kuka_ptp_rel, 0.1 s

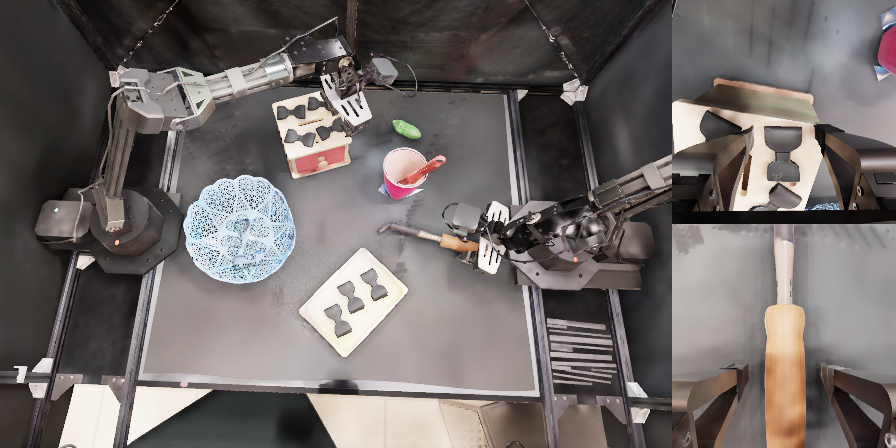R joints 18 -23 76 -38 22 66, -8 -270 19, 11 40 -91, 97 -26 0, 53. L joints 27 33 -26 1 81 -6, 238 12 121, -1 -1 -100, -86 -50 1, 53. Camera -298 9 964, 33 1 -94, 4 -100 0

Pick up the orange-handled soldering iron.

R: PTP_REL {A1 0.31, A2 -0.14, A3 0.03, A4 -0.24, A5 0.19, A6 0.51}
R: GRIP(10.9)
L: PTP_REL {A1 -0.07, A2 0.00, A3 0.01, A4 0.02, A5 0.02, A6 -0.12}
L: GRIP(15.9)
